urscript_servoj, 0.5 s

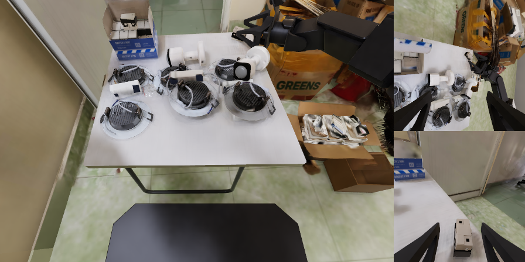R joints -68 26 80 -37 -51 43 -21, 774 -121 45, 50 85 -15, 86 -48 14, 55. L joints 79 -34 -48 91 101 65 -68, 673 153 263, 44 -56 -71, 10 -75 65, 74. Torso joints 260. Base. Camera 217 25 360, 50 0 -87, 0 -100 0
servoj([-1.1902, 0.4500, 1.3891, -0.6534, -0.8828, 0.7591, -0.3630]) # right
rq_move(115) # right
servoj([1.3851, -0.5920, -0.8324, 1.5880, 1.7570, 1.1318, -1.1891]) # left
rq_move(67) # left
set_torso([0.260])
set_base([0.000, 0.000, 0.0000])

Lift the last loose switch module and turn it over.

servoj([-1.3099, 0.4855, 1.4101, -0.7614, -1.1417, 0.7557, 0.2794]) # right
rq_move(86) # right
rq_move(66) # left
set_base([0.000, 0.000, -0.0001])
